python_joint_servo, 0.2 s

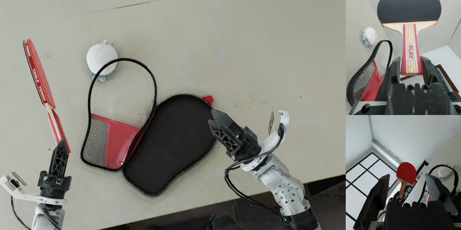R joints -5 -25 -1 -16 86 21 19, 321 -97 212, 75 57 34, 57 -29 -77, 61. L joints -19 17 43 16 -77 61 -25, 358 219 145, 90 -39 22, -28 -11 95, 34. Camera 79 44 949, 34 -8 -94, -23 -97 0
right.servo_j([-0.096, -0.429, -0.023, -0.287, 1.508, 0.374, 0.332])
right.gripper.move(0.061)
left.servo_j([-0.323, 0.304, 0.751, 0.282, -1.343, 1.057, -0.430])
left.gripper.move(0.034)

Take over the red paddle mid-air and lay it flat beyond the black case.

right.gripper.move(0.062)
left.servo_j([-0.304, 0.316, 0.834, 0.269, -1.376, 1.034, -0.317])
left.gripper.move(0.000)
